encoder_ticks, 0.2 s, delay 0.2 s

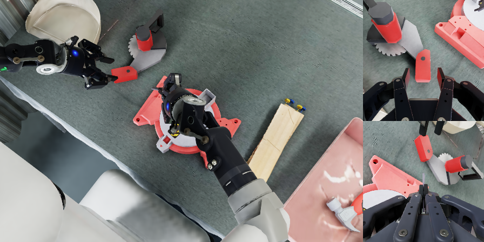R joints -55 -13 79 -78 83 -35 23, 425 71 127, 27 60 -75, 75 36 55, 4. L joints -31 53 -66 -87 -34 -9 -20, 415 243 64, 49 -46 -74, -69 -73 1, 53. Camera 138 -179 1102, 24 16 -96, 56 -83 0
1422,1906,2946,1158,2989,1649,2306,4,1699,2649,1303,1063,1658,1947,1822,53

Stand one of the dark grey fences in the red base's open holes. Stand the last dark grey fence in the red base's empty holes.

1401,1926,2963,1284,2824,1616,2259,0,1703,2651,1299,1066,1648,1944,1831,52
